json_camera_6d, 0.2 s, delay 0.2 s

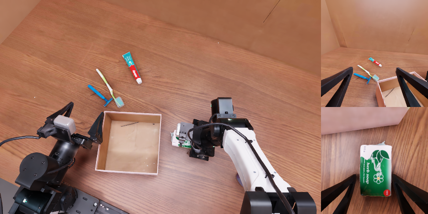R 108 119 742, -39 25 88, 16 -93 34, 75. L -207 14 599, 33 -86 38, 94 30 -16, 91. Camera 760, 0 -33 -94
{"right": {"position": [0.108, 0.119, 0.742], "rotation": [-0.906, -0.270, -0.325, 0.156, -0.929, 0.336], "gripper": 0.075}, "left": {"position": [-0.207, 0.014, 0.599], "rotation": [-0.022, -0.410, -0.912, 0.942, 0.296, -0.156], "gripper": 0.091}}

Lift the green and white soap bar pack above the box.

{"right": {"position": [0.110, 0.122, 0.743], "rotation": [-0.903, -0.286, -0.320, 0.169, -0.923, 0.347], "gripper": 0.074}, "left": {"position": [-0.207, 0.014, 0.599], "rotation": [-0.022, -0.410, -0.912, 0.942, 0.296, -0.156], "gripper": 0.091}}
